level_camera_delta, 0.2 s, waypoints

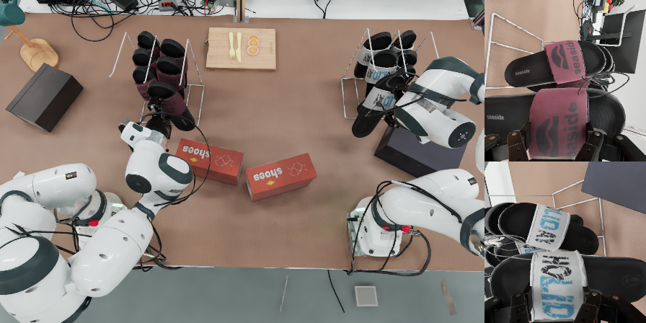R 513 848 519, -3 71 71, -13 70 -71, 60. L -266 857 498, 0 42 91, -13 -90 41, 67. Camera 1108, 0 95 33, 100 -1 0

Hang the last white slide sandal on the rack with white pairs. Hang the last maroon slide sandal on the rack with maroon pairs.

R503503513505498498461 L497503514501502499461
